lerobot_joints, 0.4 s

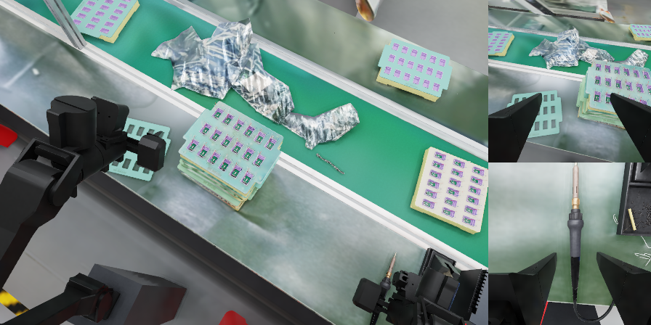R joints -7 77 44 -44 0 -2, 249 -333 50, 21 -2 -98, -8 -100 0, 50. L joints 0 70 75 -44 1 -1, 354 308 289, 78 -1 -63, 1 -100 2, 86. Camera 141 3 855, 36 13 -92, 37 -93 2
{"right_j1.pos": -6.8, "right_j2.pos": 77.3, "right_j3.pos": 44.1, "right_j4.pos": -44.3, "right_j5.pos": -0.4, "right_j6.pos": -1.7, "right_grip.pos": 58, "left_j1.pos": 0.3, "left_j2.pos": 69.7, "left_j3.pos": 74.7, "left_j4.pos": -44.0, "left_j5.pos": 0.6, "left_j6.pos": -0.5, "left_grip.pos": 100}

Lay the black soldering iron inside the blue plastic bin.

{"right_j1.pos": -6.7, "right_j2.pos": 81.2, "right_j3.pos": 41.0, "right_j4.pos": -37.5, "right_j5.pos": -0.4, "right_j6.pos": -1.5, "right_grip.pos": 51, "left_j1.pos": 0.3, "left_j2.pos": 69.7, "left_j3.pos": 74.7, "left_j4.pos": -44.0, "left_j5.pos": 0.6, "left_j6.pos": -0.5, "left_grip.pos": 100}
